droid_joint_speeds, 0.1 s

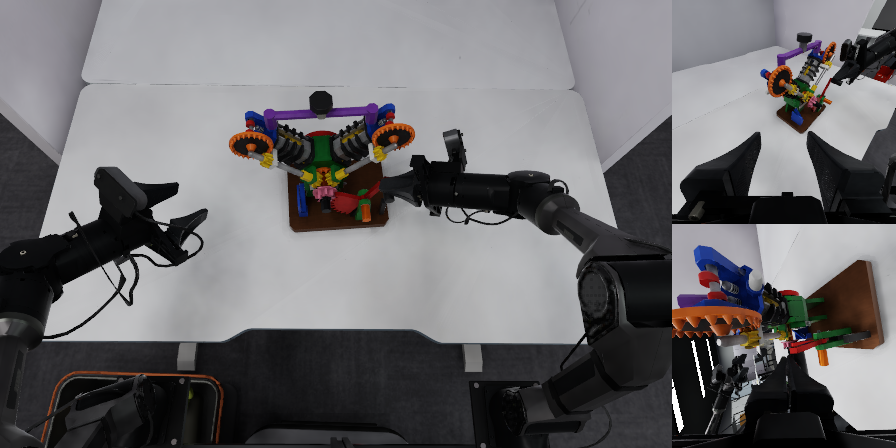R joints 5 105 -54 86 59 -42, 359 -94 171, 26 88 -39, -10 -38 -92, 0. L joints 22 65 -33 -73 53 104, 287 227 237, 66 -58 -49, -66 -75 -1, 59. Camera -1 3 849, 39 -1 -92, 1 -100 2

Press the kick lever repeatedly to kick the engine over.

[-0.16, 0.19, 0.03, 0.00, 0.09, -0.27, 1.00, 0.00, 0.00, 0.00, 0.00, 0.00, 0.00, 0.40]
